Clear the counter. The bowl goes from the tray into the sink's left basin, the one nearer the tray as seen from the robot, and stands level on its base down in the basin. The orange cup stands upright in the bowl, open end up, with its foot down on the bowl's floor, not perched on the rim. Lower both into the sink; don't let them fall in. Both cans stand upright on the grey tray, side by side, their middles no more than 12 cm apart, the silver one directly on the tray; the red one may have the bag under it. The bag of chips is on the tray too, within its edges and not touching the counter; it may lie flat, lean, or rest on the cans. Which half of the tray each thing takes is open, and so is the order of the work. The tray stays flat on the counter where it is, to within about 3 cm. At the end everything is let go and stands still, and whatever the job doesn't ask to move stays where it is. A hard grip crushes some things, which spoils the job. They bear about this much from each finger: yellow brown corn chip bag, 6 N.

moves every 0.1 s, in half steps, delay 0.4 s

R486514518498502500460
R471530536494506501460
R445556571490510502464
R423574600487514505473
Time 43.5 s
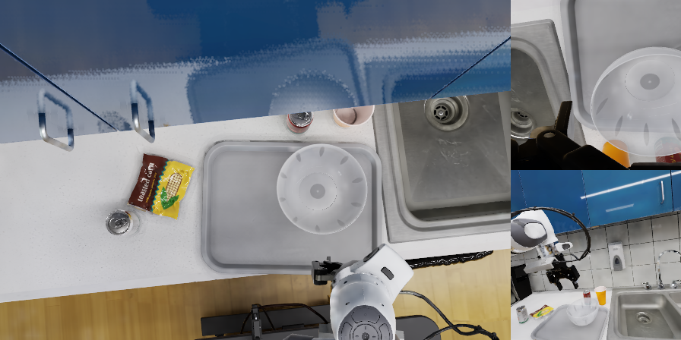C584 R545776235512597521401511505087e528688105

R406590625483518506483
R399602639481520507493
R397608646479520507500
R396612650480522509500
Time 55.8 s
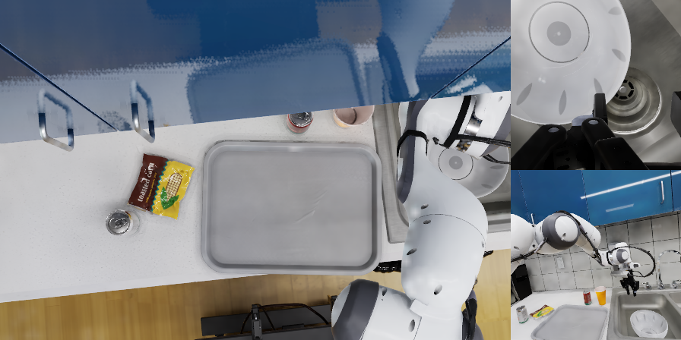C584 R607819310509599493418511556048e552715212

R335486523500494498494
R337492524
R338494526500494500500
R348500526500494500500
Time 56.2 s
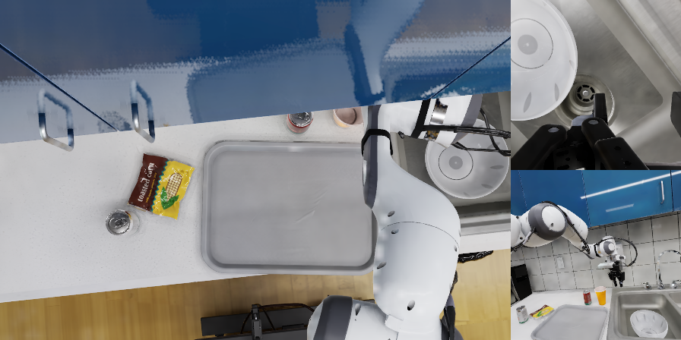C584 R585807314511599492416513552047e543708209

R356502526500494500500
R387504525
R413504525
R454504523
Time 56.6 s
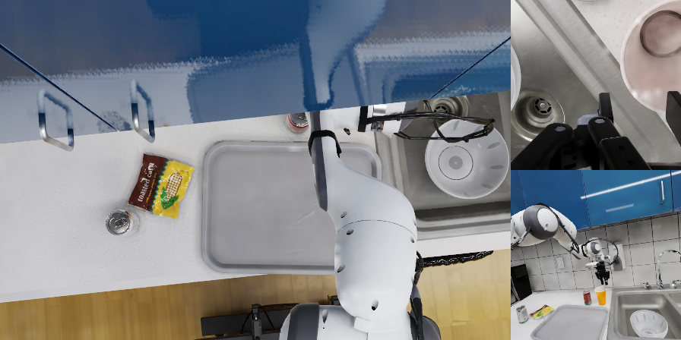C584 R559806318512599492415515550041e534706209

R482506521
R496508519
R500510516
R500510516
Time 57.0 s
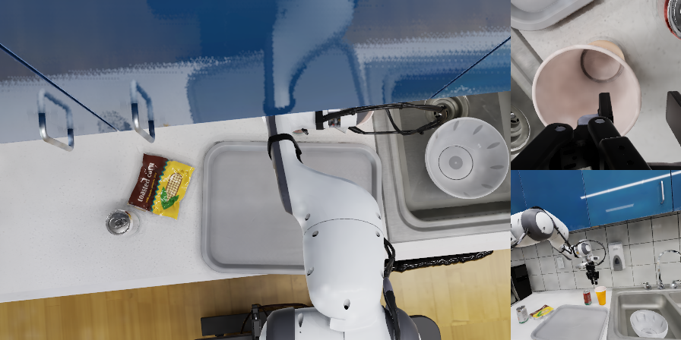C584 R541805320513599492414516548041e528706210

R500510516
R499508515
R496506511
R496502507
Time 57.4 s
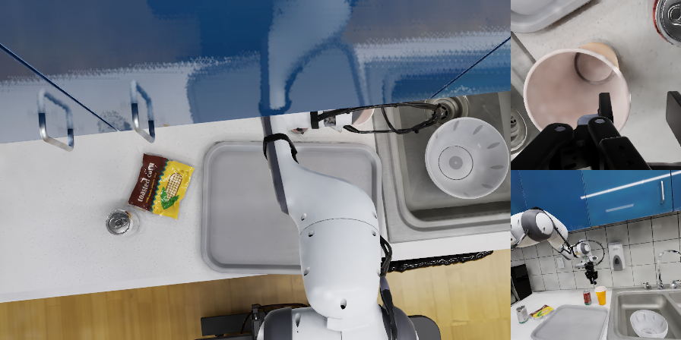C584 R539805320513599492414516548041e528706210

R497500503
hold
hold
hold
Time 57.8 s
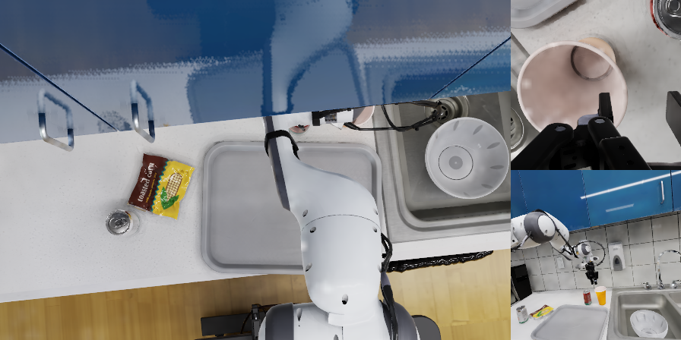C584 R539806322513599492414515549041e528708211

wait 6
R508518498
R516536498
R522556499
R523570501
R518570506
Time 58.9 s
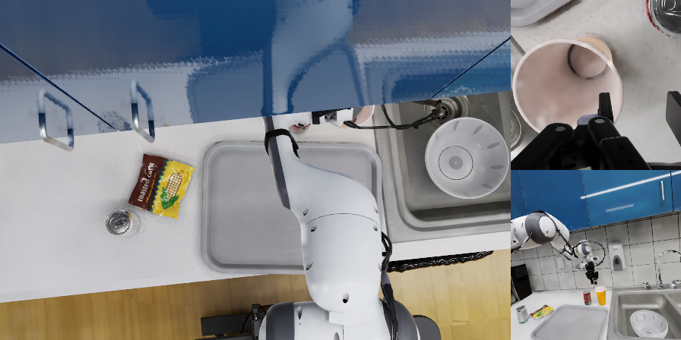C584 R539806323512599492414514548041e528709212

R512564507506498499500
R508544508506498499460
R504526509506498499460
R502512510506498499461
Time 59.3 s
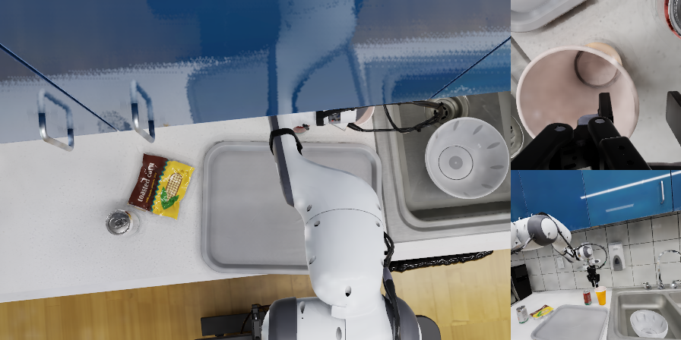C584 R542813321512599490414516548041e529710213

R503506512508498498471
R503504512508498498481
R502504510506500499490
R501480506504500501492
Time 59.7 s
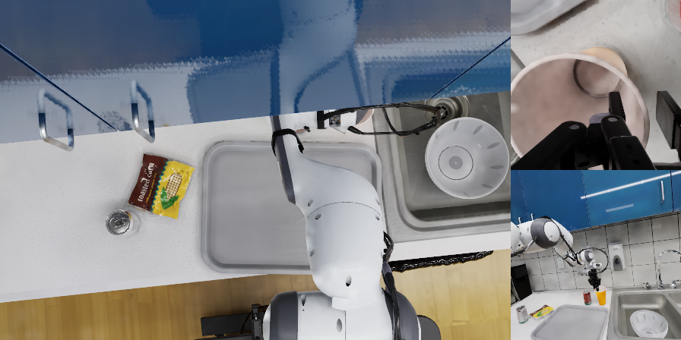C584 R543819321512599489414516548024e530712214

R500454502504500499492
R500436500502500500492
R501422496
R500436492
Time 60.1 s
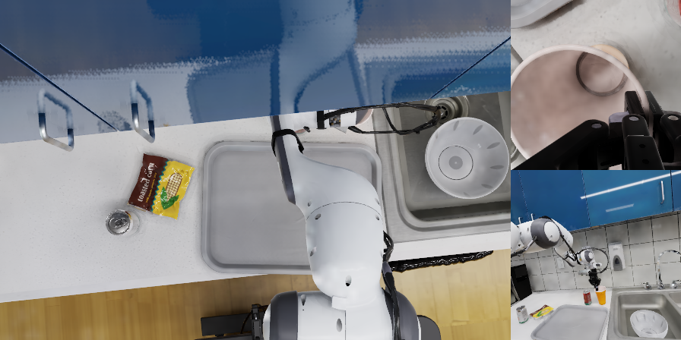C584 R543819322513599491413515547007e530712214

R501458485
R501476485
R501488485
R501492485494500499492
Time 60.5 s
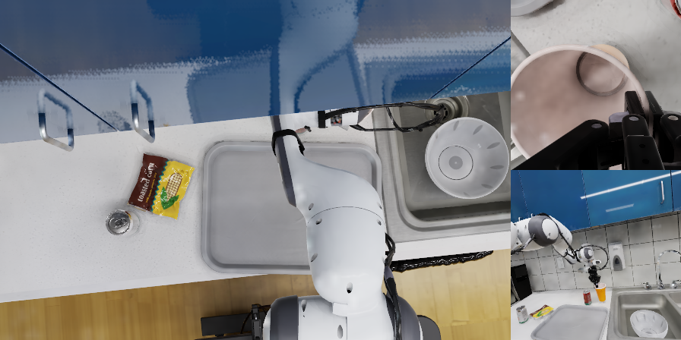C584 R543812324513599495413514548007e530710213

R501492485
R500490490
R501490494
R500492498
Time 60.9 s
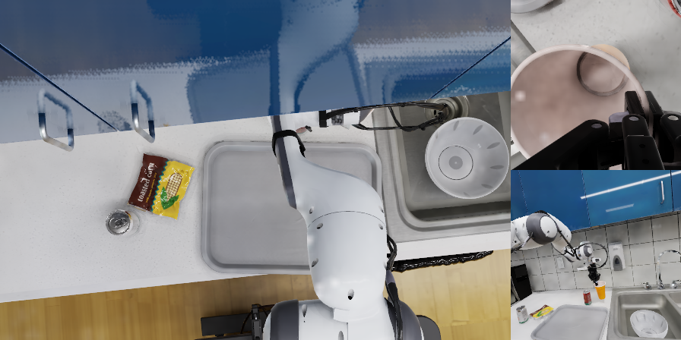C584 R543809324513599495413514548007e530709212

R498494500
hold
hold
hold
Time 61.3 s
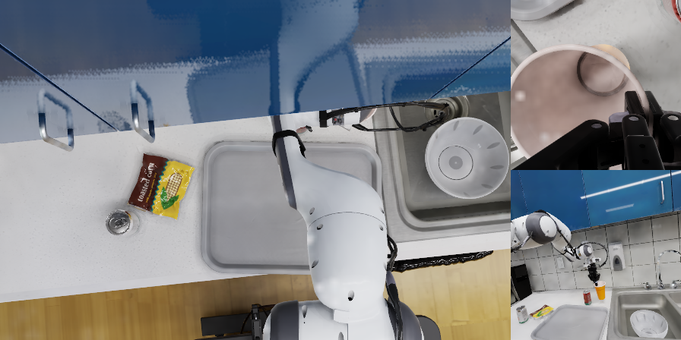C584 R543809322513599493413515547007e530708212

hold
hold
hold
hold
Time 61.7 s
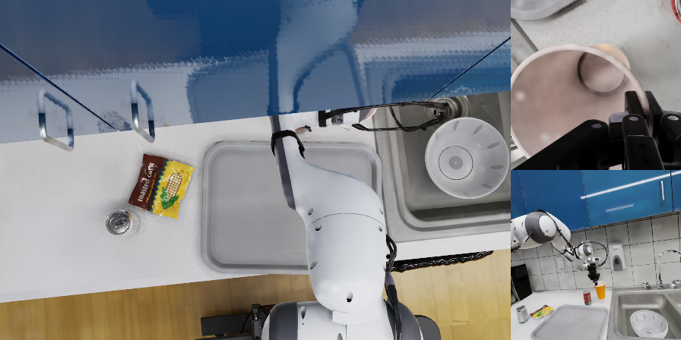C584 R543808322514599492413516547007e529708211

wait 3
R525502494
R552502486
R597502469498502500492
R631502454
R654500441496500501492
R663496434
R663494434499498502492
R659496435500498502492
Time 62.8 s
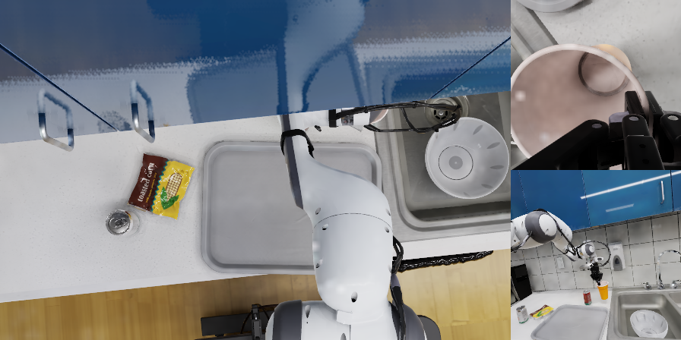C584 R552808320515599491414517547007e532708211

R656498438500498500492
R654500441
R650520446502498500493
R647538451501498498493
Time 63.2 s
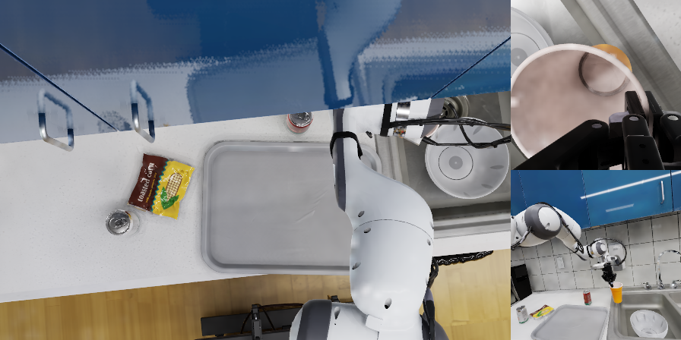C584 R579808311515598487414520547007e540706209

R617578466
R590610483
R553638500
R527652510
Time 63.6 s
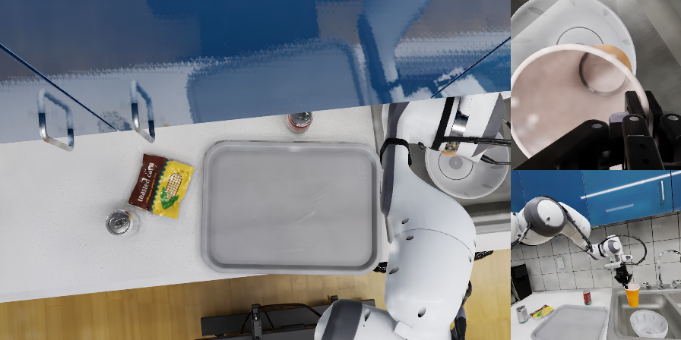C584 R604807302516598485414521547007e547706207

R512652518506496501493
R507648521506498501493
R507620521506500501493
R509594522506500501493
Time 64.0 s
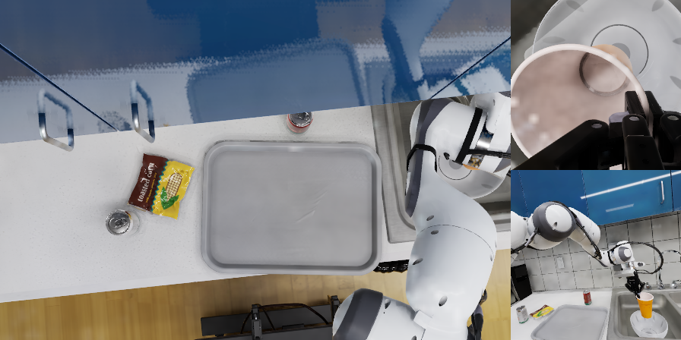C584 R618821296516597483415522547007e553712209

R509566522508502500493
R509548522508502500493
R507532519508502500493
R504520518508502500493
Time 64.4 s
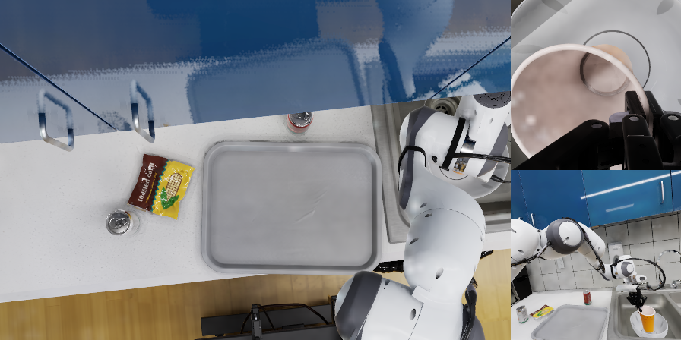C584 R618842296516597483414523545007e556722215

R504514518508502500493
R504510516508504500492
R504508516508504500534
R501510514508504500534
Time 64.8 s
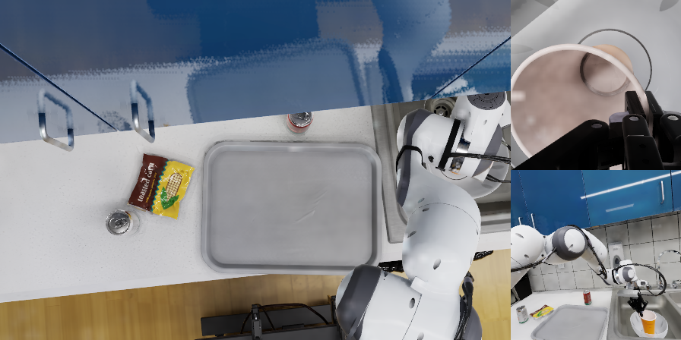C584 R619848297517597483413523544007e557726217

R500510510506504501533
R497508507504502501523
R497504505502502501514
R499500502502502501505
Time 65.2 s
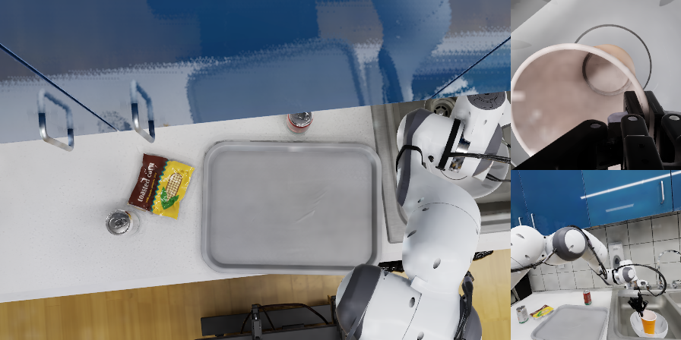C584 R619848298517597484413523545013e557727217

hold
hold
hold
hold
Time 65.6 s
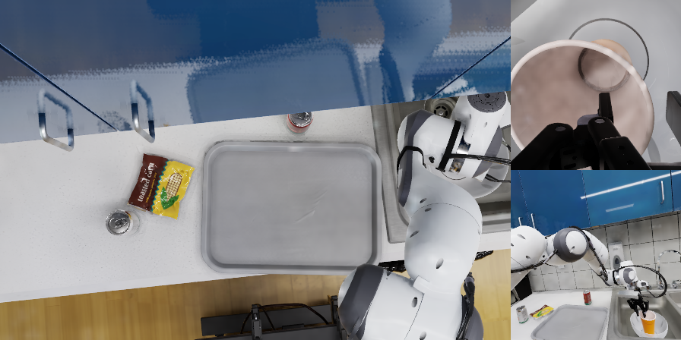C584 R619850299516598486414521546041e558727217

hold
R498472499500496500500
R498446499500494502500
R497398497501490504500
R496358493499486506500
R478330485498482511500
R460318477499478513500
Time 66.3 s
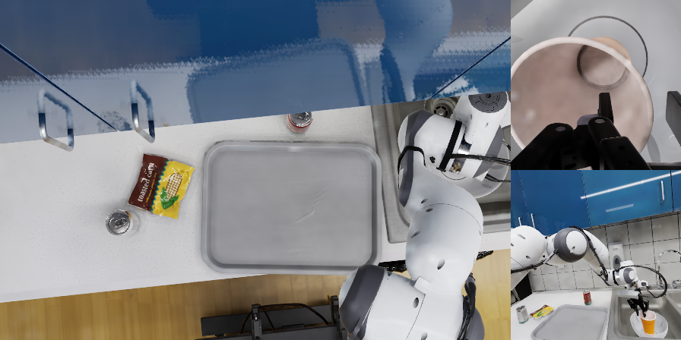C584 R620849299516598487414521547041e558727216

R414340477497476513500
R378366478497476513500
R342408482497476513500
R321438483496476511500
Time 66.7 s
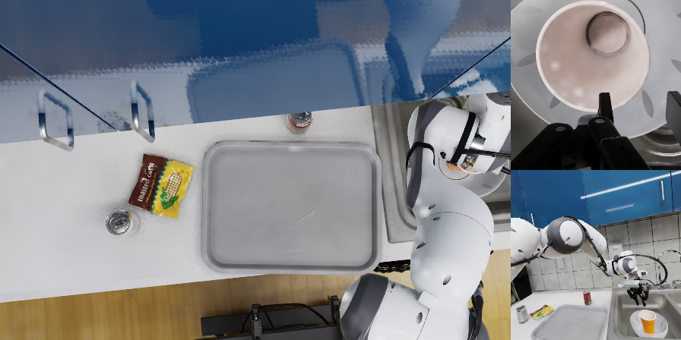C584 R621830303516598491412519544041e557719212

R315462482495478512540
R314470480496480509540
R321476481496482509540
R324480484497484507534
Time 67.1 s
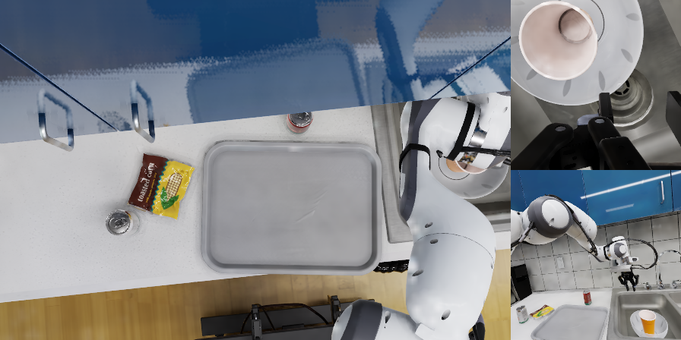C584 R605810306512599496407513535041e551706205

R326486488497486507525
R329494489499486506516
R332504493499486506506
R335512496501486506500
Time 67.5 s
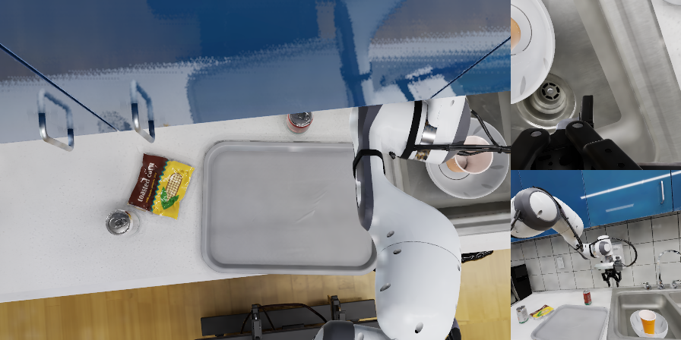C584 R577806309507600497403508525067e543700202

R343520498503488505500
R352524500503488505500
R385522499503490503500
R414520500500492502500
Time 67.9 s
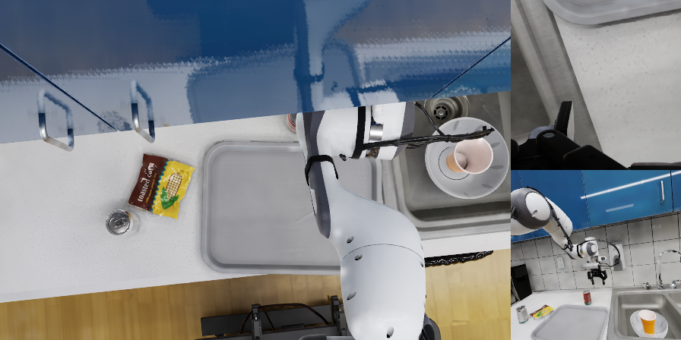C584 R549805311503600498401504517087e536697200

R454516498
R483514498
R500510498
R503508497
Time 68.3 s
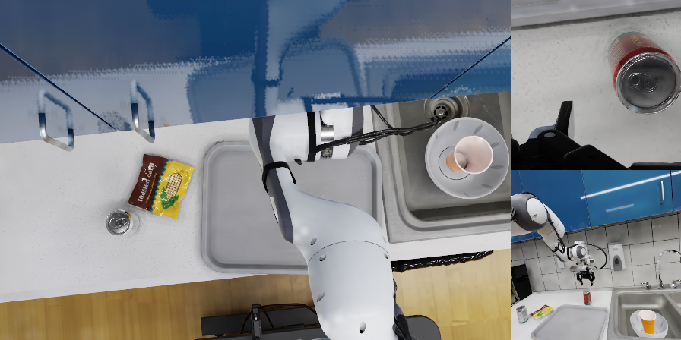C584 R526807312500600500400500510087e531697201

R503506497
R503506497
R503506497
R504506499
